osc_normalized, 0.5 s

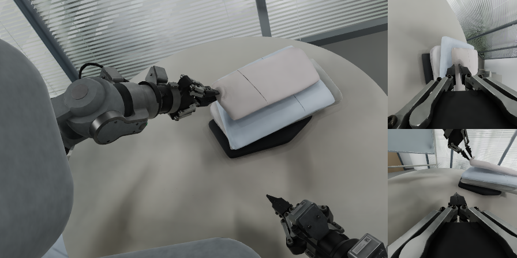R 304 -144 76, 81 53 -25, 56 -82 9, 0. L 533 -76 137, 49 -58 -65, 21 -65 73, 10. Camera -59 -173 733, 64 19 -74, -4 -96 -28

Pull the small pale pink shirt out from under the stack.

[0.000, 0.000, 0.000, 0.000, 0.000, 0.000, 1.00, -0.022, 0.056, -0.050, 0.042, 0.019, -0.005, 1.00]
